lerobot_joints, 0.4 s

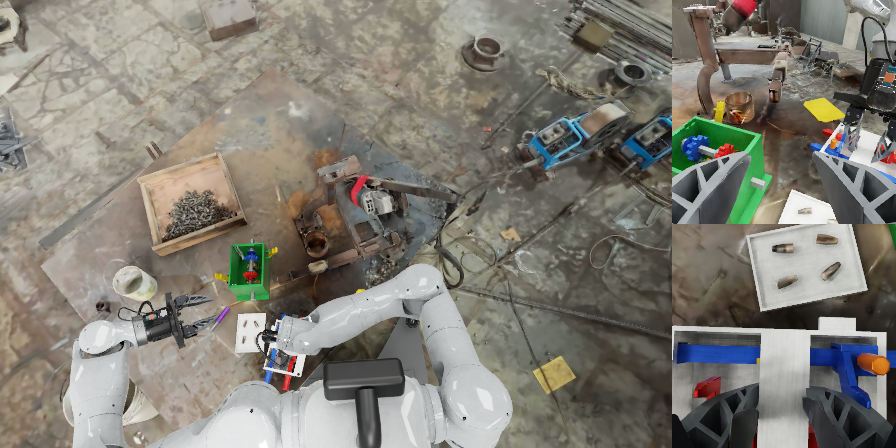R joints -28 -91 -10 -106 121 53 -63, 173 187 80, 4 27 -96, 97 -24 -3, 32. L joints 156 -23 -140 -87 -57 -18 -83, 262 376 220, 33 -86 -38, -93 -36 0, 44. Camera 51 39 1213, 41 -2 -91, -5 -100 -1
{"right_j1.pos": -27.6, "right_j2.pos": -90.9, "right_j3.pos": -9.6, "right_j4.pos": -105.9, "right_j5.pos": 121.2, "right_j6.pos": 52.9, "right_j7.pos": -63.3, "right_grip.pos": 41, "left_j1.pos": 156.2, "left_j2.pos": -23.3, "left_j3.pos": -140.1, "left_j4.pos": -87.4, "left_j5.pos": -57.4, "left_j6.pos": -18.0, "left_j7.pos": -82.7, "left_grip.pos": 56}

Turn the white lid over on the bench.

{"right_j1.pos": -25.5, "right_j2.pos": -92.2, "right_j3.pos": -13.6, "right_j4.pos": -103.1, "right_j5.pos": 118.7, "right_j6.pos": 50.8, "right_j7.pos": -59.5, "right_grip.pos": 0, "left_j1.pos": 158.4, "left_j2.pos": -22.6, "left_j3.pos": -141.1, "left_j4.pos": -87.4, "left_j5.pos": -58.4, "left_j6.pos": -19.0, "left_j7.pos": -82.0, "left_grip.pos": 57}
